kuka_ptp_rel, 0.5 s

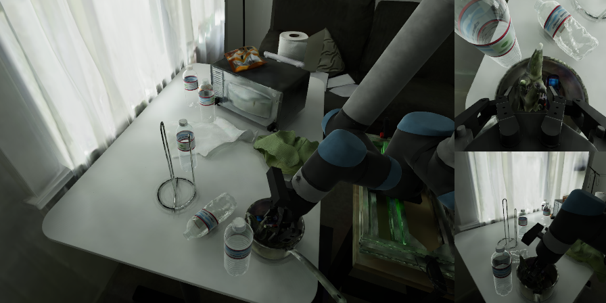R joints -153 -78 147 -182 -91 3, 313 305 86, 35 16 -92, 41 -91 0, 56. Camera 288 693 682, 26 -69 -67, -94 -35 0

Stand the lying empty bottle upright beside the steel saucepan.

PTP_REL {A1 0.11, A2 -7.35, A3 0.47, A4 6.78, A5 -0.04, A6 0.10}
GRIP(56.2)
